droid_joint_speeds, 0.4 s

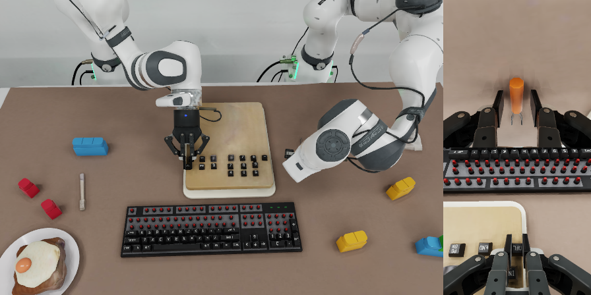R joints -19 19 56 -133 -107 141 125, 521 -92 47, 74 0 -67, -1 -100 -1, 16. L joints 38 65 -78 -99 48 82 -39, 489 263 17, -49 10 -87, -20 -98 0, 35. Camera 1059 -31 876, -58 4 -81, 4 100 2

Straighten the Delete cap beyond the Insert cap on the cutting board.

[0.02, 0.03, 0.01, 0.02, 0.02, -0.03, -0.01, 0.87, 0.00, 0.01, 0.00, 0.01, 0.00, -0.01, 0.00, 0.55]
